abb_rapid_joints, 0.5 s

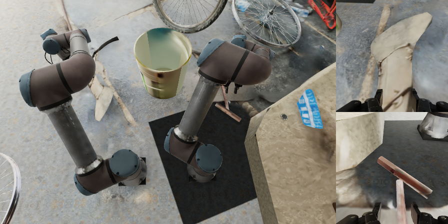R joints 56 -54 86 -80 -108 -26, 434 -413 62, -70 9 -71, 4 100 9, 51. L joints 111 -47 68 -83 -106 -8, 562 460 76, -32 -43 -85, -59 79 -18, 48. Camera -186 14 1043, 45 -3 -89, -5 -100 1
T_ROB_R: MoveAbsJ [55.7,-53.8,85.6,-79.7,-108.3,-25.9], vmax, fine, tool0;
T_ROB_R: g_MoveTo 50.8;
T_ROB_L: MoveAbsJ [111.0,-46.6,67.7,-82.5,-106.4,-7.8], vmax, fine, tool0;
T_ROB_L: g_MoveTo 47.9;

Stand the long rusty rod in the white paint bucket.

T_ROB_R: MoveAbsJ [60.9,-49.4,82.5,-76.5,-112.0,-18.9], vmax, fine, tool0;
T_ROB_R: g_MoveTo 50.9;
T_ROB_L: g_MoveTo 48.3;
